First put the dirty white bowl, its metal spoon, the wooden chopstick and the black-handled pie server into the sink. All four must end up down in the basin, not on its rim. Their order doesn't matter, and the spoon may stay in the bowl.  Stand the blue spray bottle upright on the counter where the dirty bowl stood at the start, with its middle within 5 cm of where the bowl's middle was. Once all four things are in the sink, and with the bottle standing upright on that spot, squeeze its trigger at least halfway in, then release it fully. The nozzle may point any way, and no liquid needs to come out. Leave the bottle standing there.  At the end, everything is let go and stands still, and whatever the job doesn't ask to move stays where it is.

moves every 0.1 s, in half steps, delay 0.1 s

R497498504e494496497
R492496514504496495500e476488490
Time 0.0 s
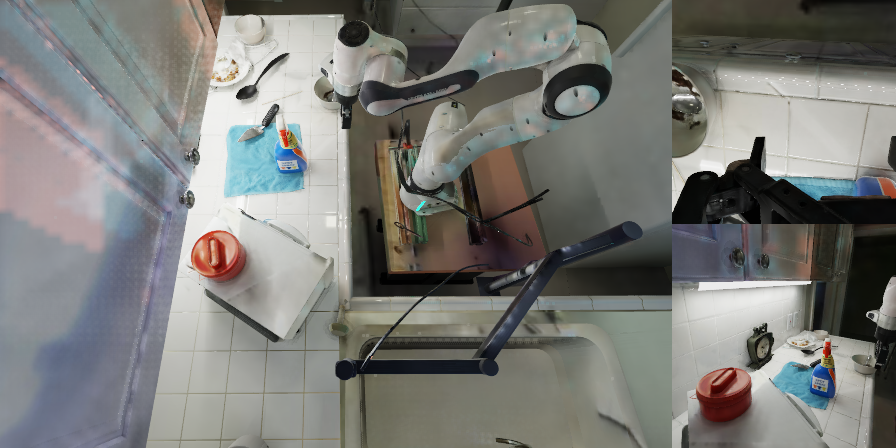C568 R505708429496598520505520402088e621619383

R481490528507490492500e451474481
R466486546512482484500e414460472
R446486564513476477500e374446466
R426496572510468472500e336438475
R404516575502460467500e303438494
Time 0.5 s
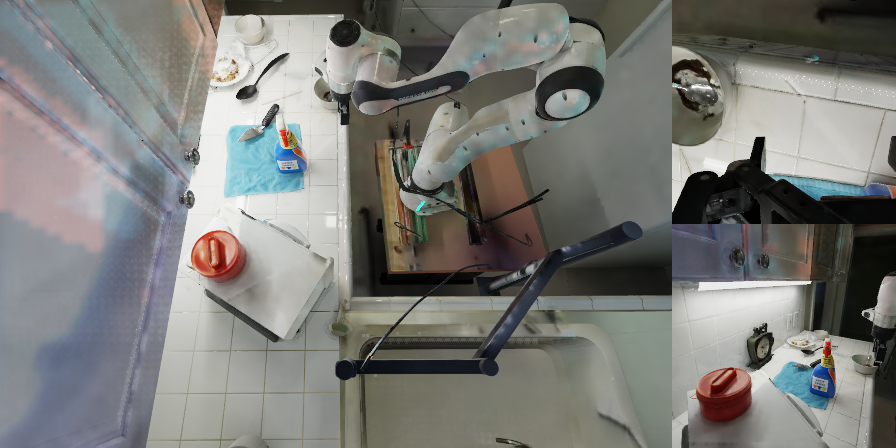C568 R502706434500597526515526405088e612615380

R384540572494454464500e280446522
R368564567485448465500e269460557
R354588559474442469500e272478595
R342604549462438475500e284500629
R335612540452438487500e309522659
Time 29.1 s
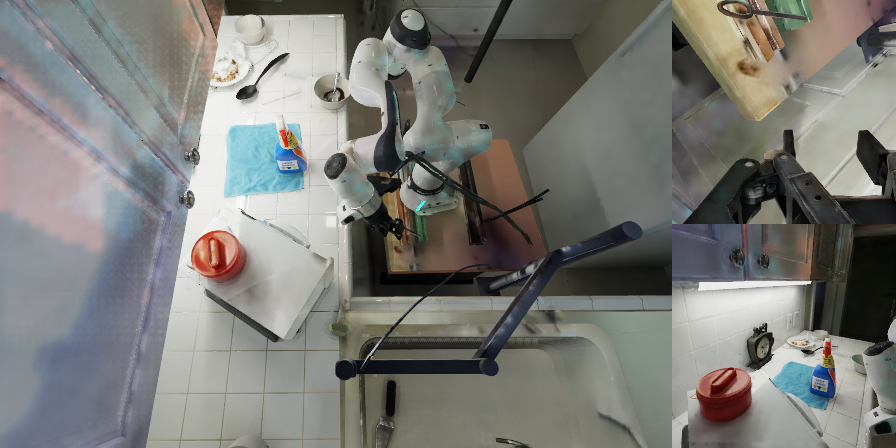C568 R544735337552582478573444461050e550671464

R428486685515510515500
R423486688515510515500e671480514
R418484693514512517500e664474500
R417482698515512519500
R418482704516514521500
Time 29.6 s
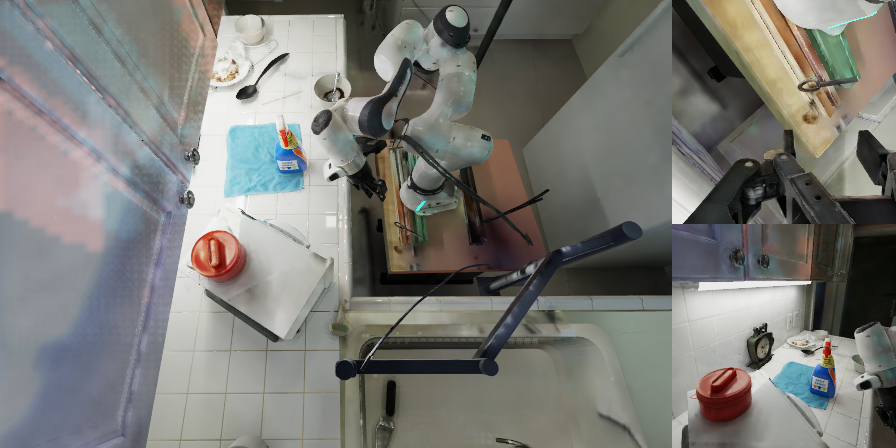C568 R532734370549585481571448453050e580672470

R416482710517514523500
R418480713515514524500e609474470
R419476715512514526500e595474469
R423470718510516526500
R426466723510516526500
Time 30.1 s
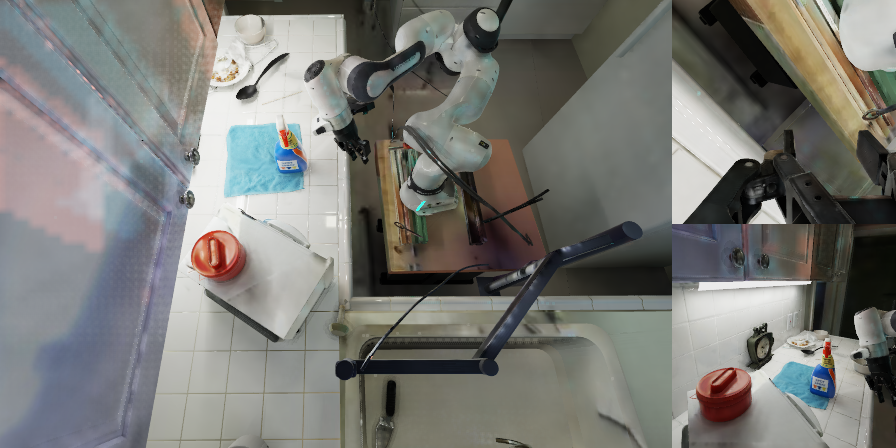C568 R519732405539590478571456445050e600672467

R430462723510516526500
R431460720509516525500e532474480
R433460716506518524500e516474487
R435462715504518523500
R436462717504518520500
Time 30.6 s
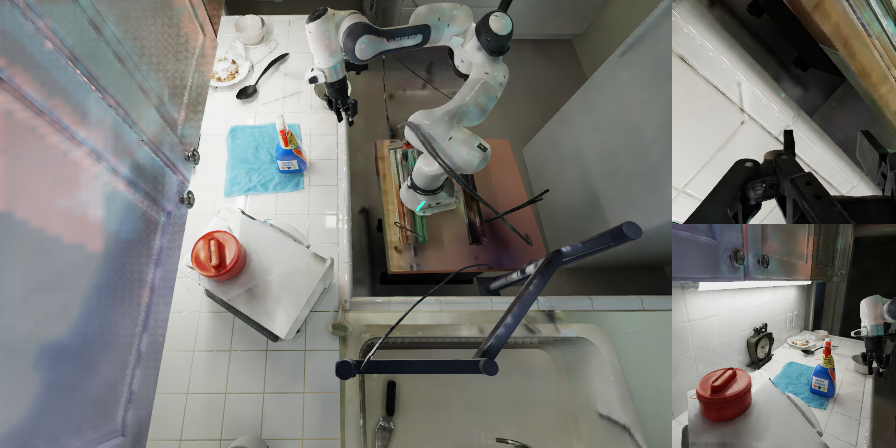C568 R507727441523593473570465438050e608672465

R434462718504518520500
R433462707506518519500
R430462698506518519500
R433466678507516517500
R436468667507514517500e438470511
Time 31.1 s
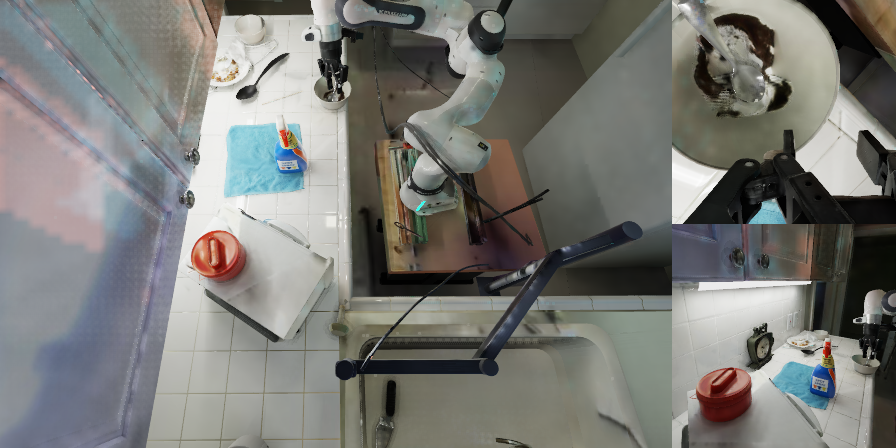C568 R496723475509594466567469432050e603673466

R444474649508514514500e441470509
R453480639509512513500
R463488620510512510500
R471496605511510508500
R479504578512508505500
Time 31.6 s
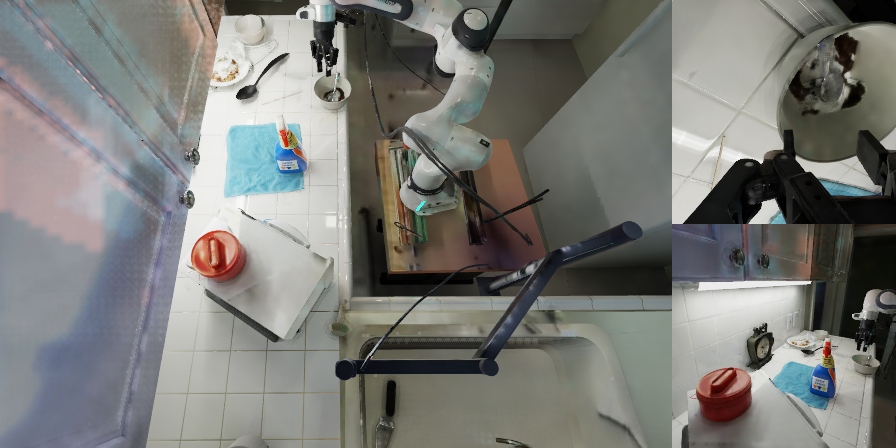C568 R486724494498592461564472429050e594674469

R488512557512506505500
R498502542513504502500
R507490535512504500500
R509482534512502500500
R509480534512502500500e508472493
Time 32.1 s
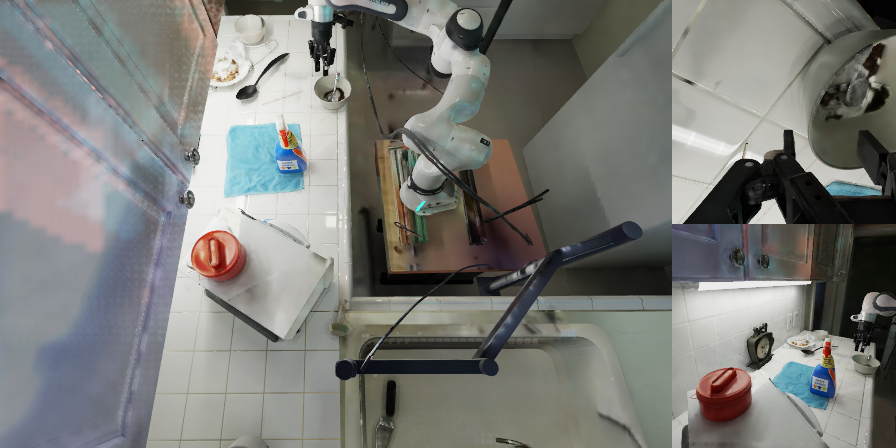C568 R484727498497592461563471428050e591675470

R508480532512502500500e508472493
R508480532512502500500
R508480532512502500500
R508478532512502500500
R508478532512502500500
R508478532512504500500
R508478532512504500500
R508478532512504500500
R508478532512504500500
R507478530512502500500
R508480527512502500500
R509486520509500500500
R509492516507500501500
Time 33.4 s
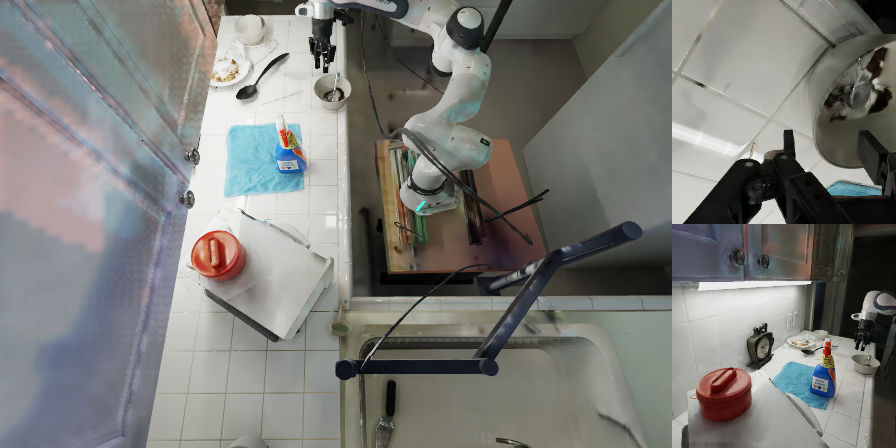C568 R484726500496593463563473427050e591673469

R507494512
R507496512
R508496510
R508496510
R507496508
R506498506
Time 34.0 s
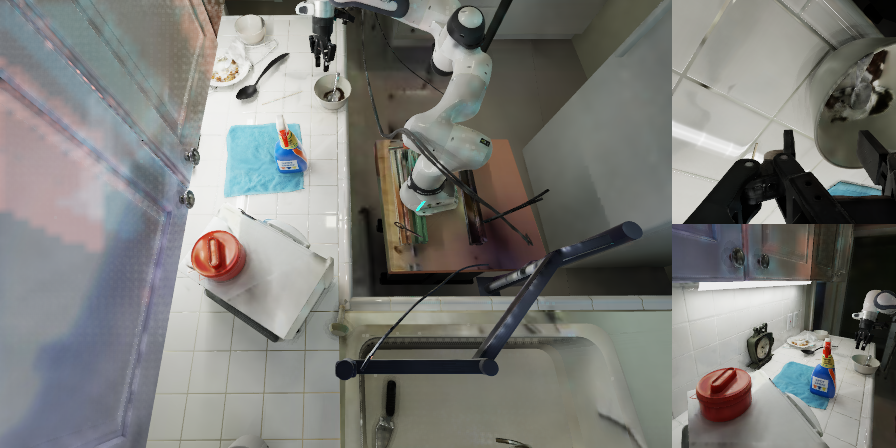C568 R485725501495593464563474426050e591673469

R506498506
R505498504
R505498504
R505498504
R505498504
R505498504
R505498504
R505500504
R504502503
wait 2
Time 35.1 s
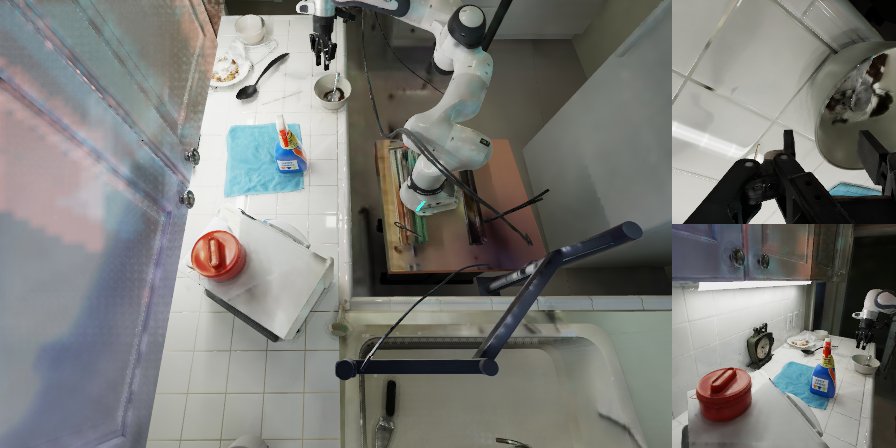C568 R485725502495594465563475426050e591672469

hold
hold
hold
hold
hold
hold
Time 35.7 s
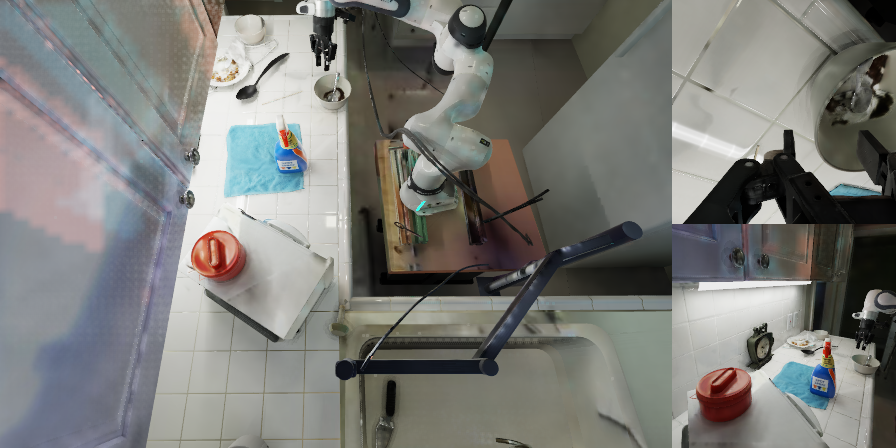C568 R485725502495594465563476426050e592672469

hold
R499512494
R498526488
R496544480
R496558475
R494560472
R491556471e513518502
R489546472495504503500e512516500
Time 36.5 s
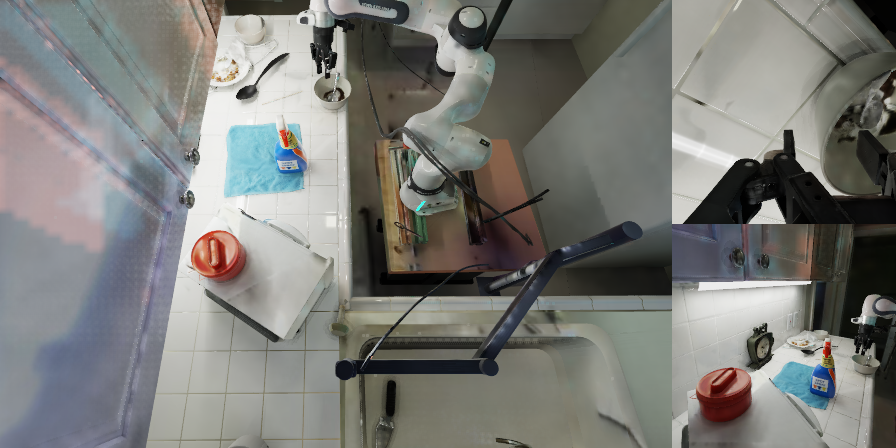C568 R486733500498594467564476427050e593673469

R488536474495504503500
R490526478496504502500
R489518479
R489508483
R488502486
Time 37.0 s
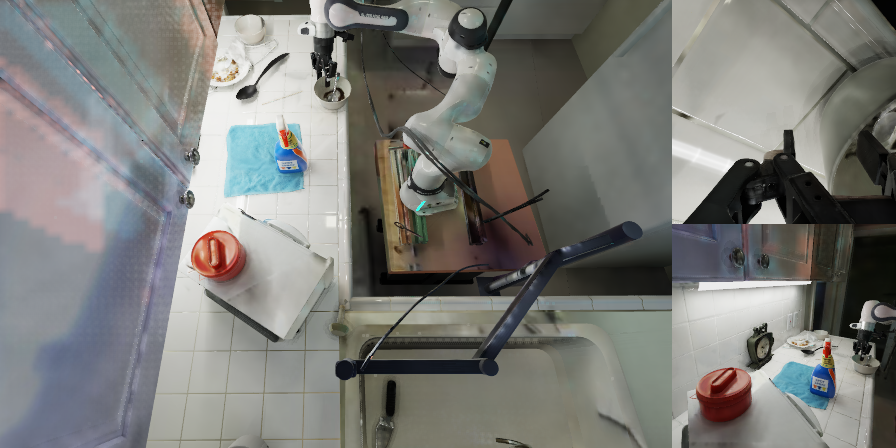C568 R486740497497594466564476427050e595674469

R488500491496504502460
R488498491496504502460
R488498491496504502460
R488498491496504502463
R488498491496504502472
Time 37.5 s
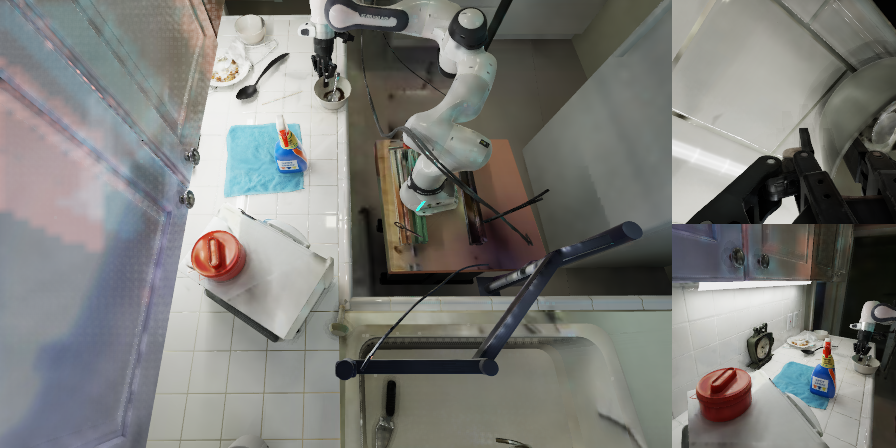C568 R486741497498594466564476427023e595674469

R488498491496504502482
R488498491496504502491
R488498491496504502495
R488498491497502504495
R489498492497502504495
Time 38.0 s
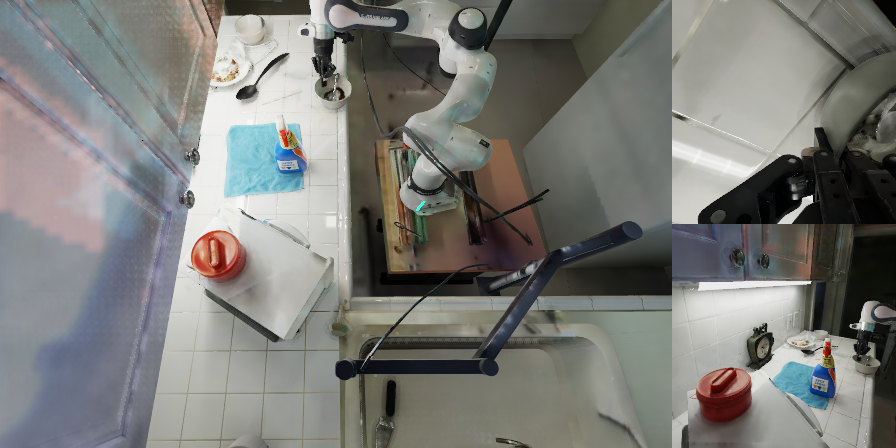C568 R486741497497594466563475426006e595674469

R492498493
R492498493
R493498495
R493498495
R493498495
R493498495
R493498495
R493498495
R495498496
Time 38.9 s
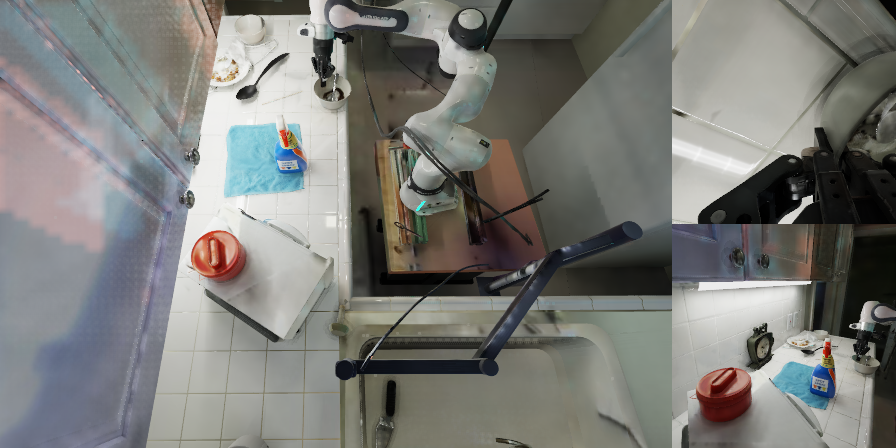C568 R485741496496594466562475426006e595675469

hold
R501486502
R504474503
R511450503
R518430504e504456491
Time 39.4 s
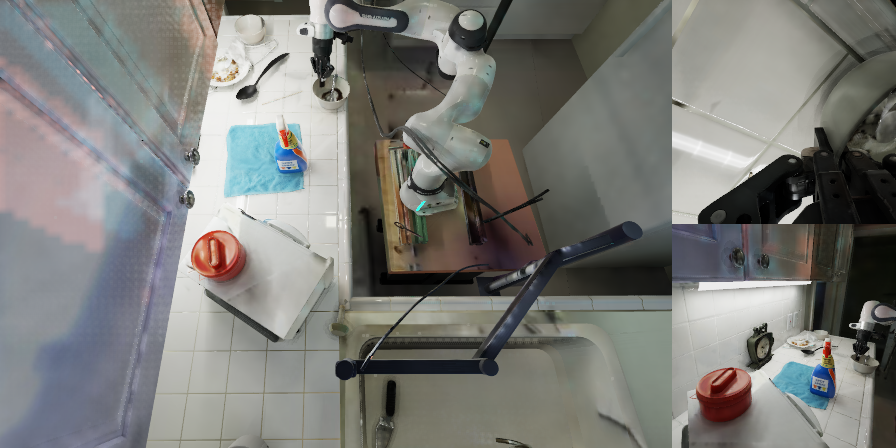C568 R483739495494594465563476426006e595675469

R530414504e508446486
R540404503499500494495
R546410505500502491495
R544416506501502490495
R531450503501498490495
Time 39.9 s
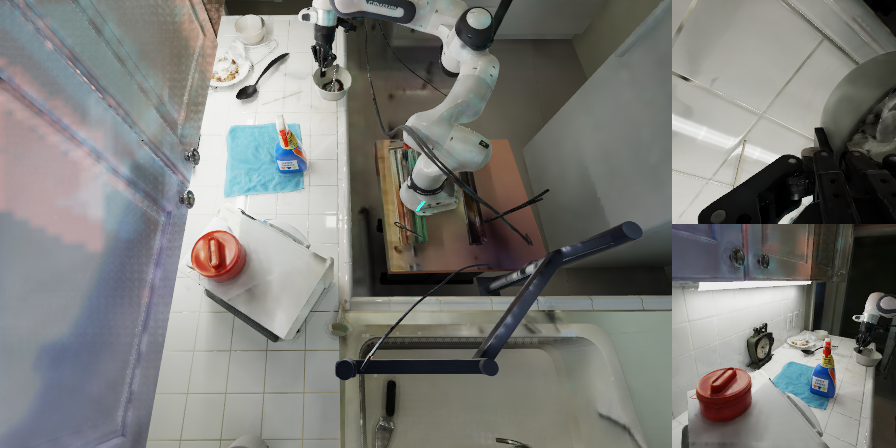C568 R485727496491593465563478425006e598672468

R518482499500496491495
R512496498499496489495
R510498497499496489495
R511496499500496491495
R514494501500496491495
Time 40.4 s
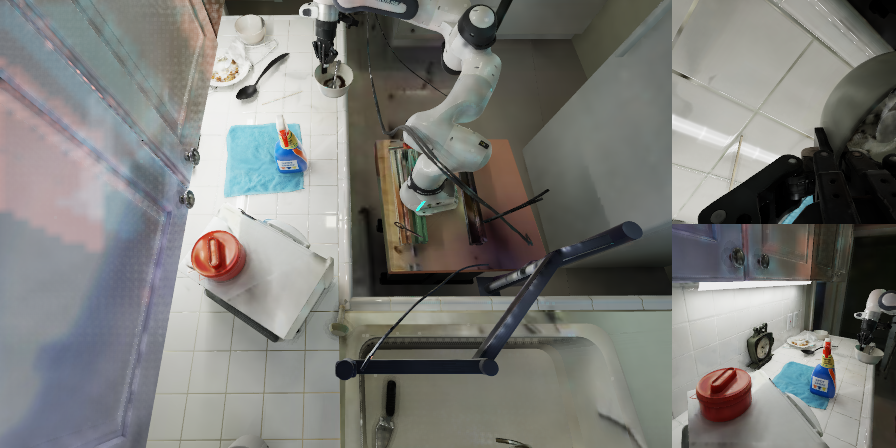C568 R486724495492594466562478425006e598670467

R515492503500496491495
R515492503500496491495
R515492503500496491495
R515492503500496491495
R515492503500496491495
R512492505499498494495
R509492509
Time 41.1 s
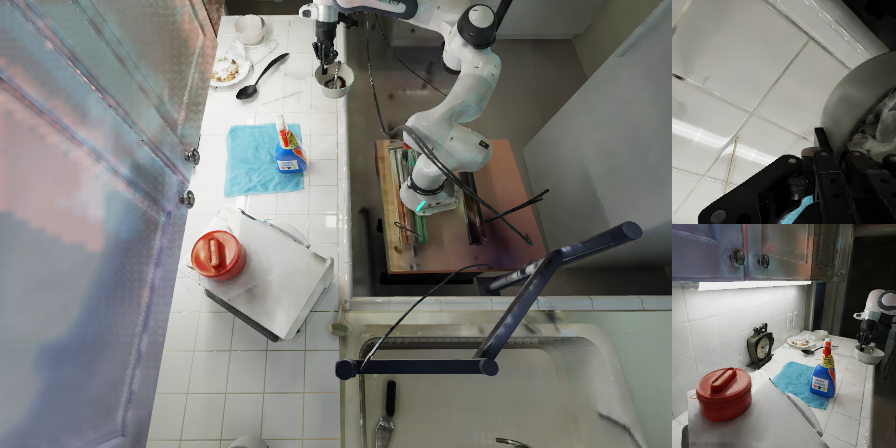C568 R487724495494593465563476426006e598670467

R507492508
R506496506
R505498504
R505500504
R505500504
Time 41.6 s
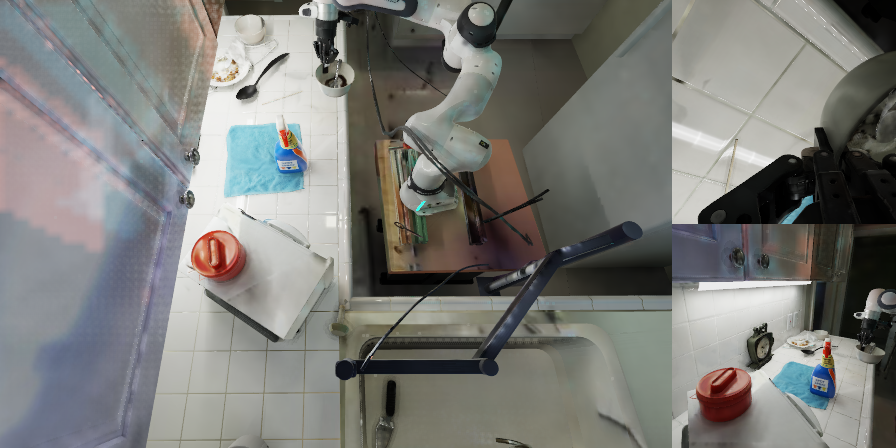C568 R488723495495594465562476426006e597668467

R502498504
hold
hold
hold
hold
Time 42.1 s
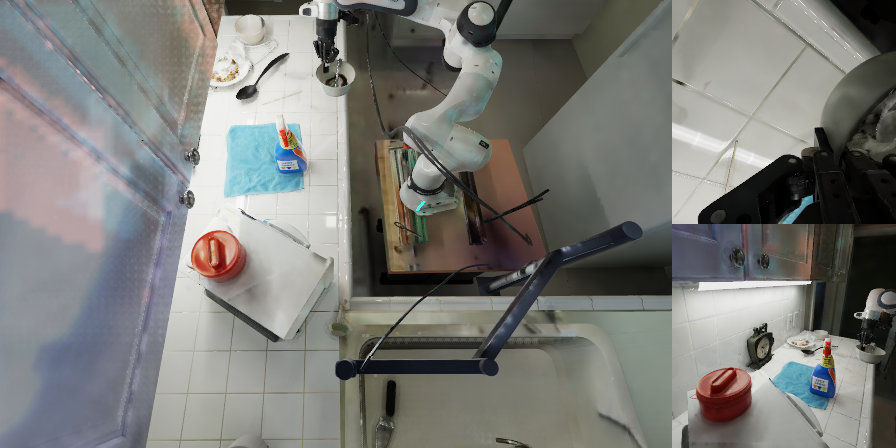C568 R488723496495594465563475426006e597667467

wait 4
R509502479501498497495
R515504457500496496495
R525508429499494494495
R533508409500494491495
R543510387499494489495
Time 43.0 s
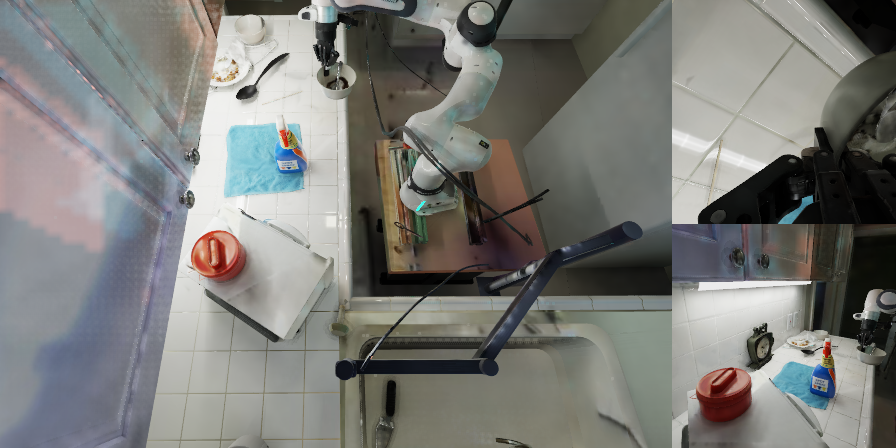C568 R489724491499593464564473429006e598667466

R549508373500494488495
R555508354500492488495
R559508340500490488495
R561510323500490488495
R561510314501488490495
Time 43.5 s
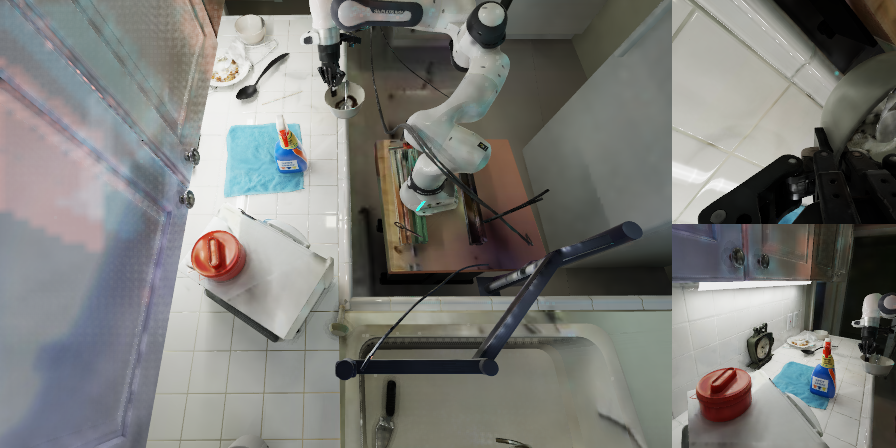C568 R497727467511591460567464435006e604665464

R559510308502488492495
R553510305502488495495
R547510301501488497495
R539512301500488500495
R531512298500488504495
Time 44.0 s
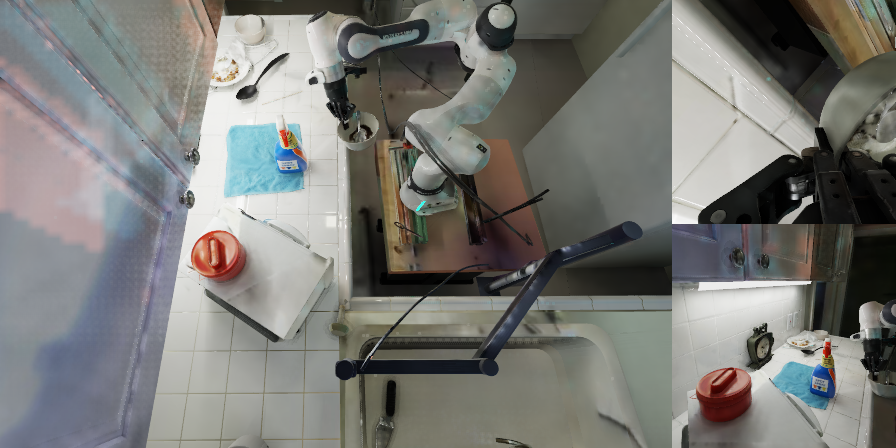C568 R508732432526588460569454444006e608665462

R526510297499488507495
R518508294499488510495
R511506291498488513495
R505502288498488517495
R502500287494488519495
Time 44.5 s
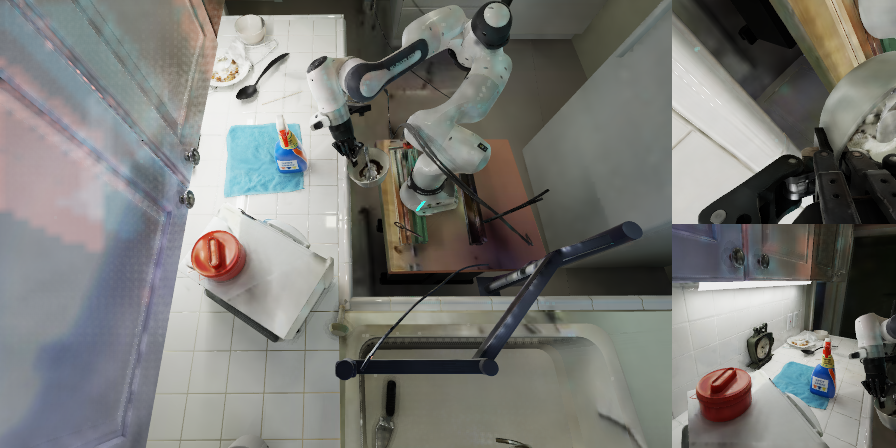C568 R515737396533586461573450453006e603665464

R501494288494490522495
R499490289493490524495
R497486294492492527495
R497484299493494529495
R497480303494496531495
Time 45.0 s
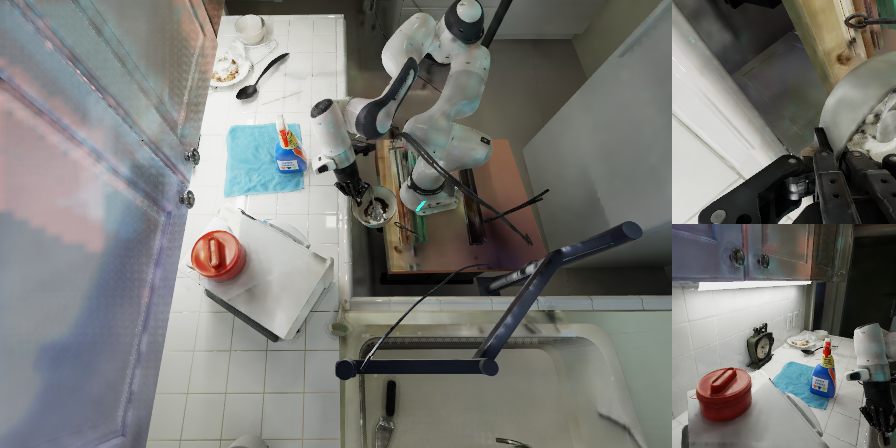C568 R518738359531586460580453461006e583664467

R499474307494498531495
R503468314494498531495e339466456
R504462320494500531495e343456438
R505458333493500529495
R501454342491502525495
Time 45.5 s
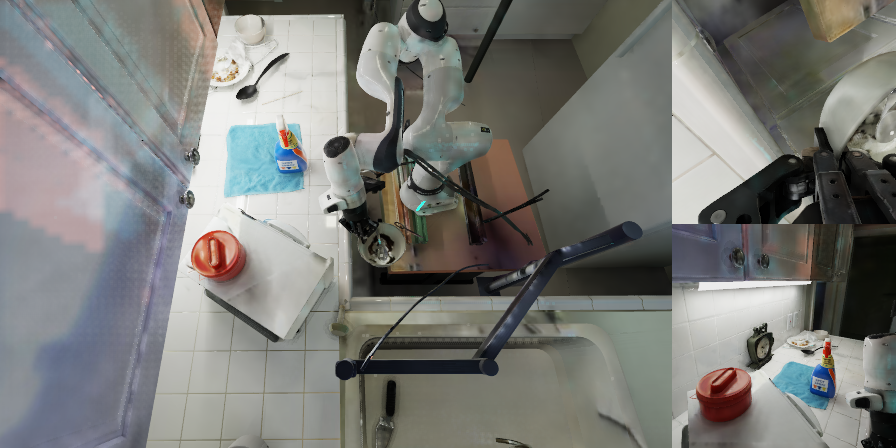C568 R521736326523589460585462464006e553658461

R500452354490504524495
R500450359491504521495
R504452361492504518495
R508452359491504516495
R511454357490506515495
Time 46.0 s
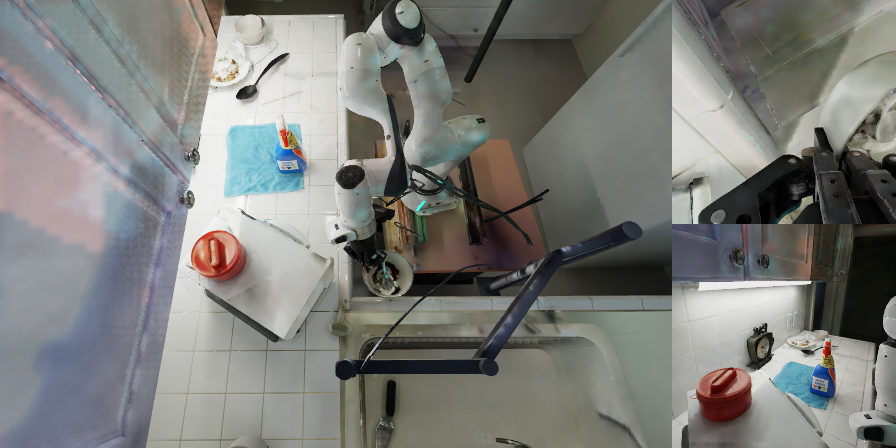C568 R523733303517590460587467464006e532648444

R515456355488506511495
R516462357488506507495e441466379
R517466356487504505495
R517472356486504503495
R519476355485506501495
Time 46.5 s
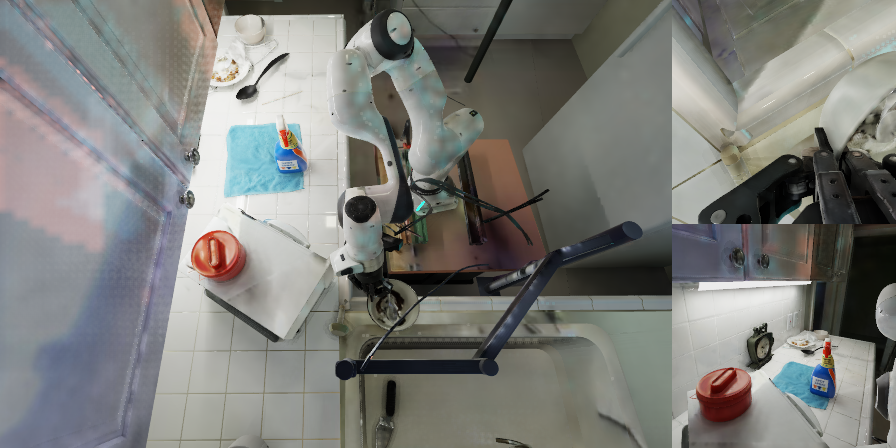C568 R525731281514590459587469462006e521640422

R519482360484506500495
R520486361483506498495
R521494368484504495495
R523500371483504493495
R526508372483504493495
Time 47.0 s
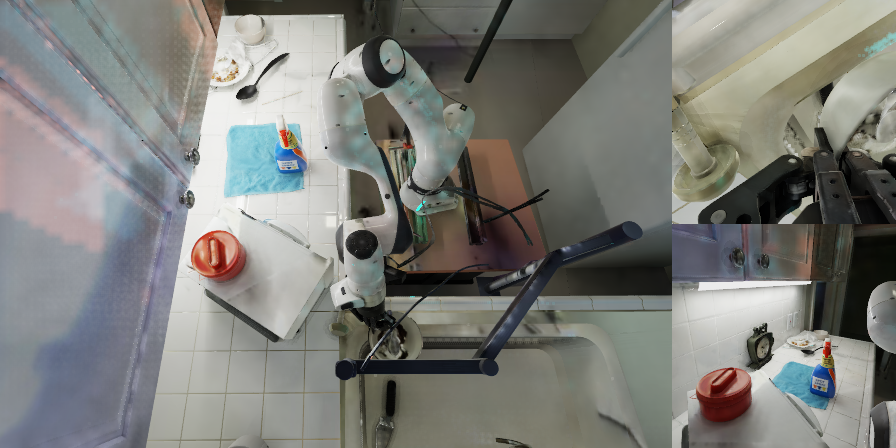C568 R525732260514588456586466461006e514639400

R530514375484504491495
R538524372484504491495
R545532373484502488495
R555544375486502487495
R563554377488500486495
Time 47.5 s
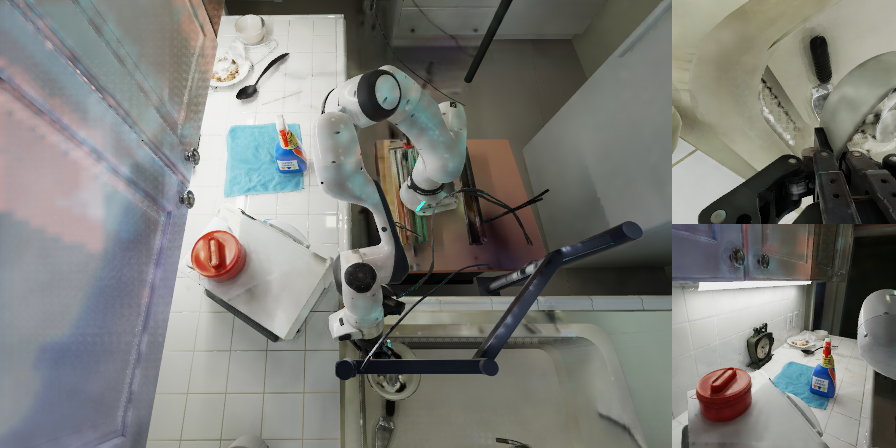C568 R524738240513586451584465460006e511643381

R573566378492500486495
R579576382495498487495
R589586388499498489495
R596596395502498492495
R601602406508498493495
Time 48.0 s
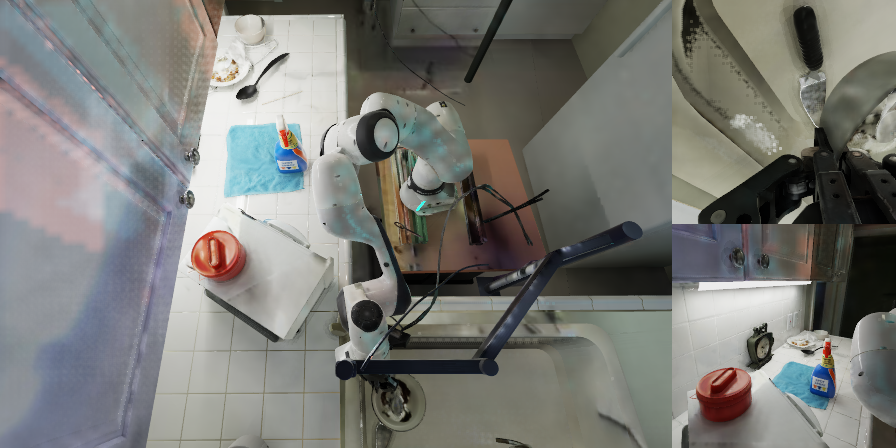C568 R529749221513586451585464460006e511653361

R602604415511496494495
R604608423514496497495
R602612428515496499495
R603618435515496499495
R604626441515496499495
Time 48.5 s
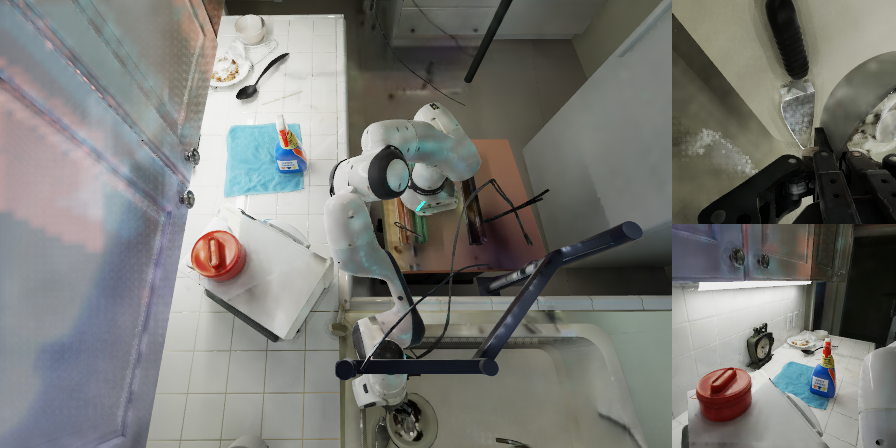C568 R539762206511590458587471461006e518662342

R598628451515496499495
R593628461515496499495
R581622474512498498495
R574616485510496497495
R565610494510496497495
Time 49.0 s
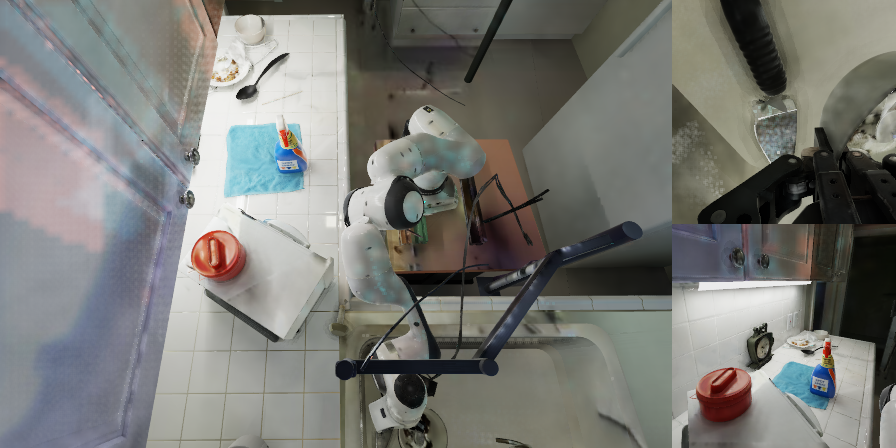C568 R548774196508593464589477461006e526673329

R561604503509496495495
R557598508509496495495
R557594512509496495495
R557592517506496494495
R558590519506496494495
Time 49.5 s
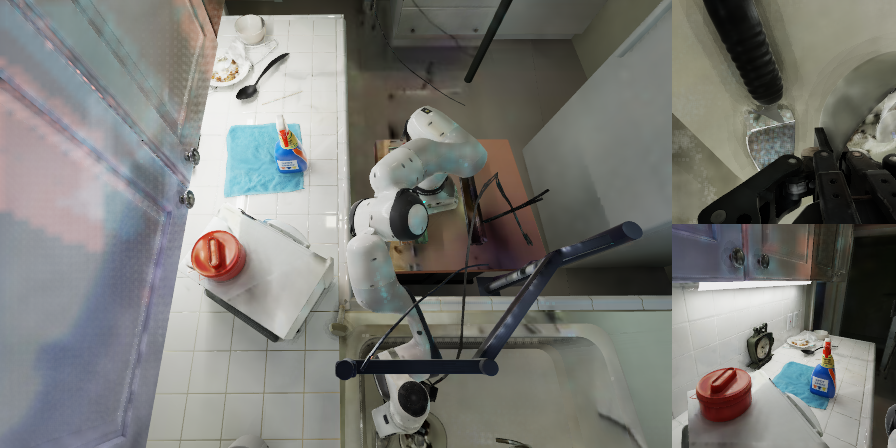C568 R549781193507594466590479461006e530679325

R556570515504500491495
R552550512503502489495
R553546514503502489495
R557546517503500489495
R563552520505500488495
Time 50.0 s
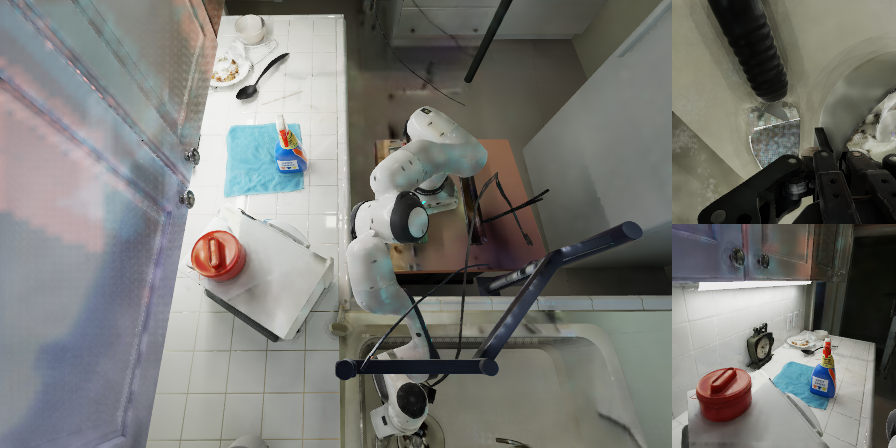C568 R548782192506594465589479460006e530681324

R567554523505500488495
R568554524505500488495
R568554524505500488495
R568554524505500488495
R568554524505500488495
R568556524505500488495
R560552522503498489495
R544540517502500492495
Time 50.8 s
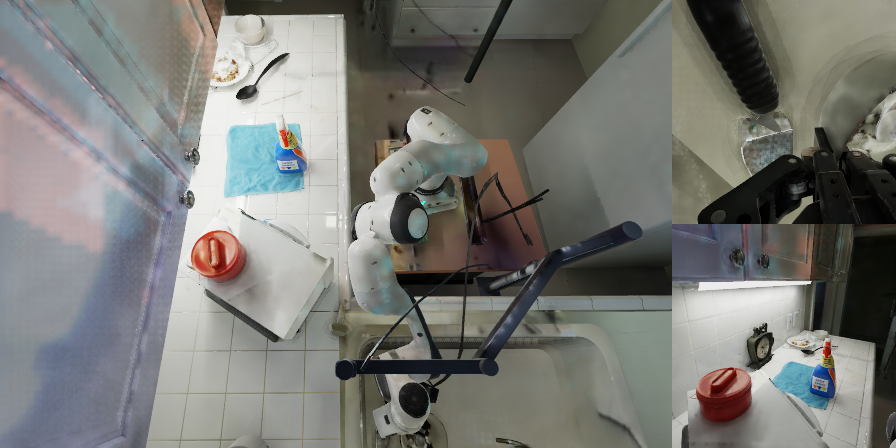C568 R551785193508594466589478460006e531682324

R526526511502500495495
R519516510
R518514508
R518516508
R516516509
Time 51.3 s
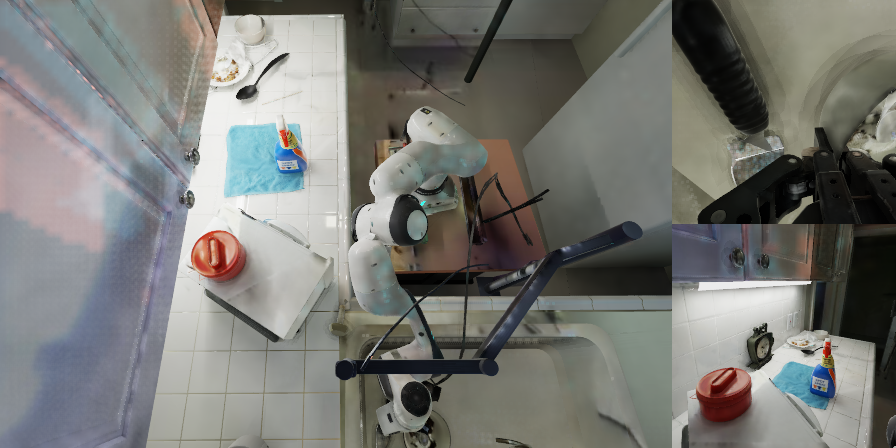C568 R554787194509594467589477460006e531683324

R516516509
R516516509
R516518509
R515518510
R515516510
R514514508
R514514508
R514512508
R514514508
R514514508
R514514508
R514514508
R514514508
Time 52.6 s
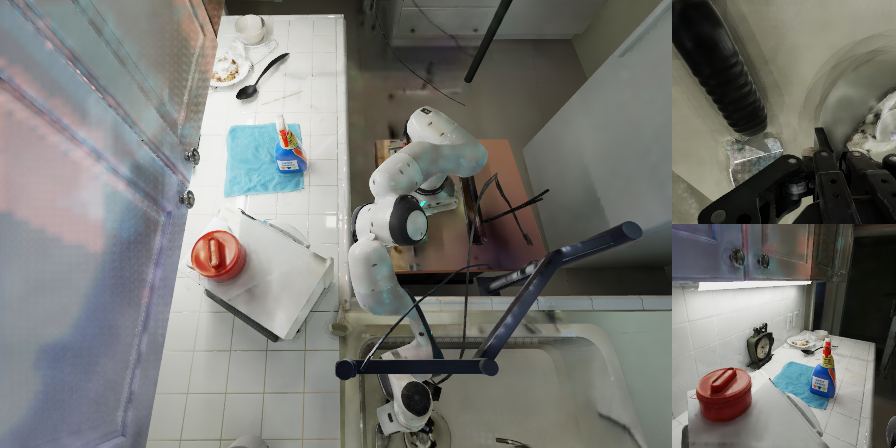C568 R554787194509594467589477460006e531684324

R511512508
R508508507
R503502505
R500498504
R499498503
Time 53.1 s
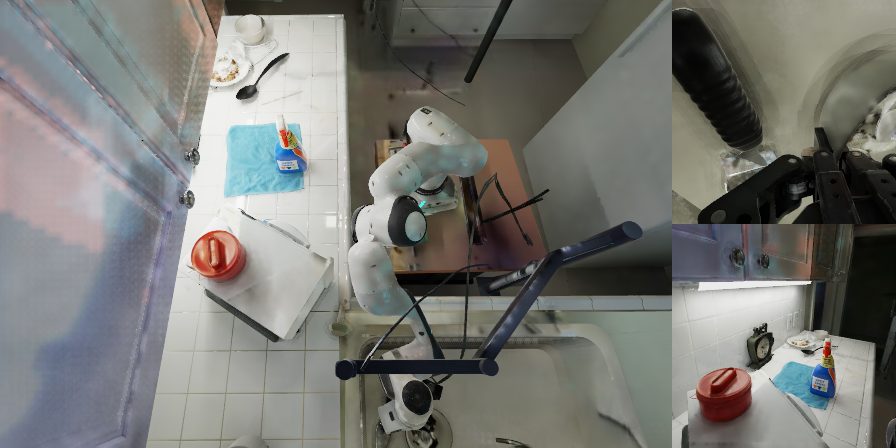C568 R556789194511594467589476460006e531685324

R499498503
R499498503
R500498504
R500498504
R500500504
hold
R499500503500500500530
R499500503500500500530
R499500503500500500528
R497500504500500500518
R498502505500500500509
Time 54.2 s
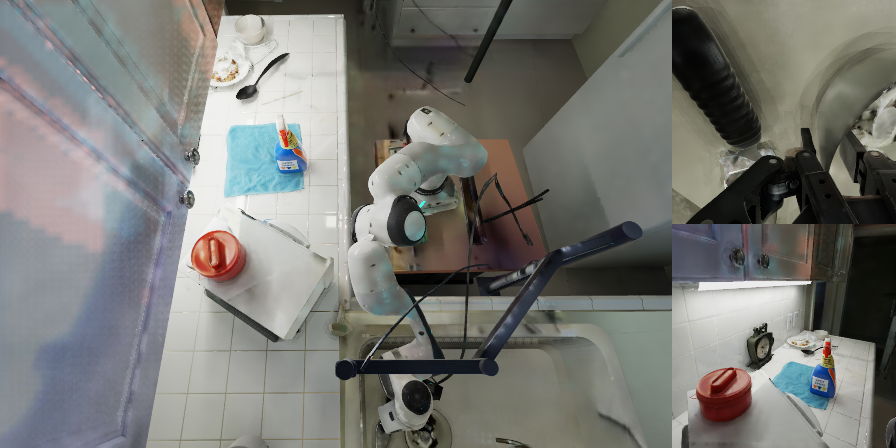C568 R556789194511594467588476460030e530685324

R498502505
R500502504
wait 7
R496482505
R493464508
R485440515495502498500
R477420521492502498500
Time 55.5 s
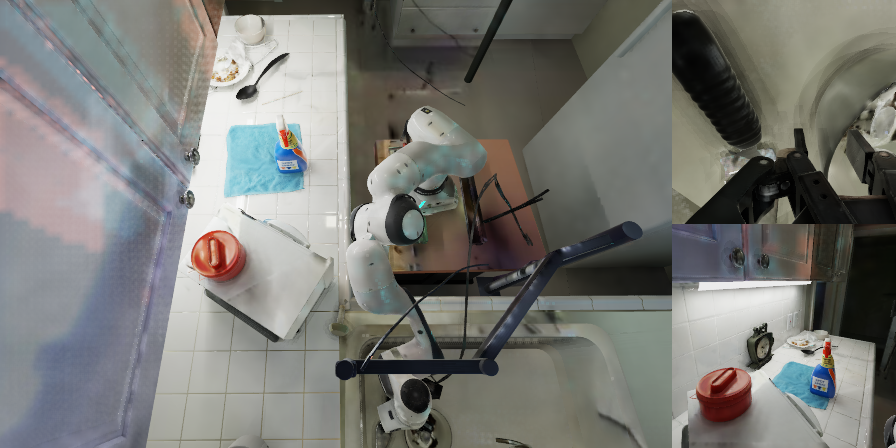C568 R556787195512593466588474460036e529684325

R465404533489504497500
R455394543486504496500
R447390554483506493500
R444388560480506493500
R443394567481506490500
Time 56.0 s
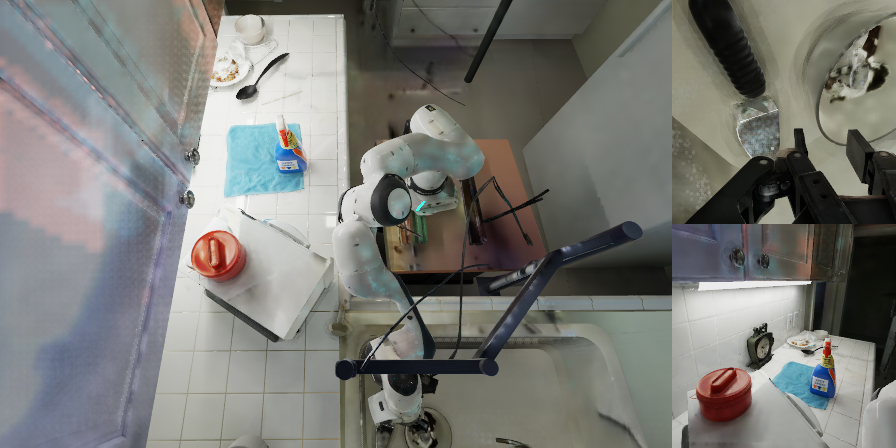C568 R549770197516588455585465461036e520675335

R446400568481506490500
R449406573482506492500
R452408574482506492500
R455410584487504493500
R457410592491504496500
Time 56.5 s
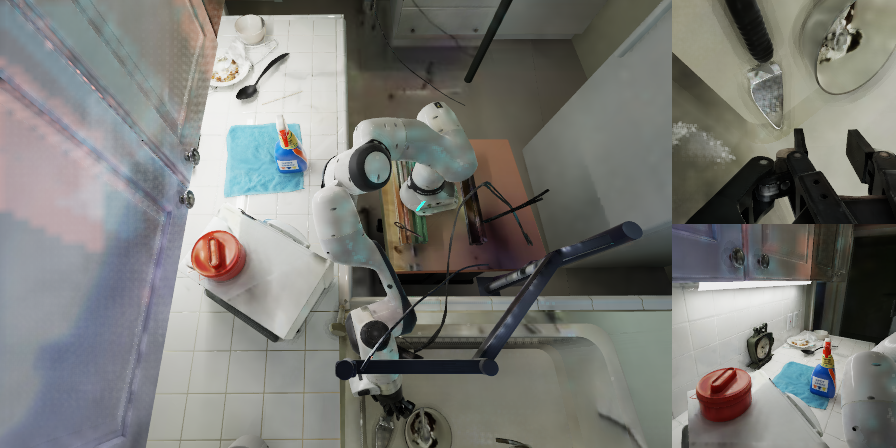C568 R538752208521579442580452463036e509666353

R462418602498502501500
R468424613
R475436621509496509500
R480448627516496512500
R483460632523496513500
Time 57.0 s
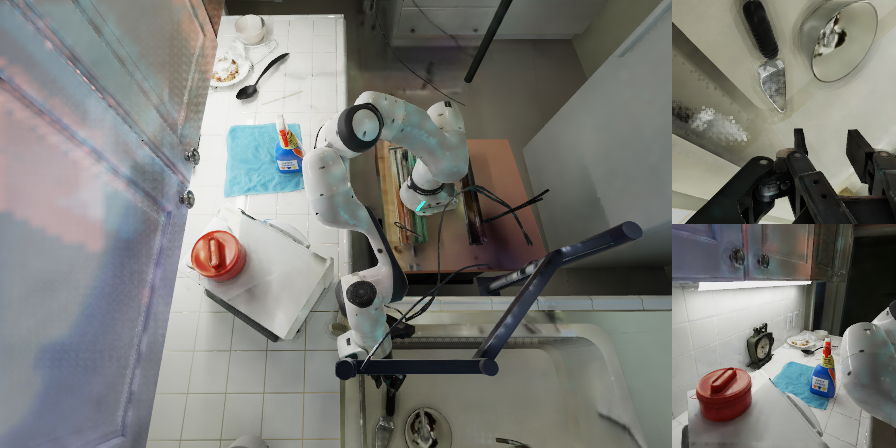C568 R533738226522576439578448464036e505658374

R484466634526498513500e533416603
R482472635528500514500
R481474636528500514500
R478476635527502512500
R475478634527504512500
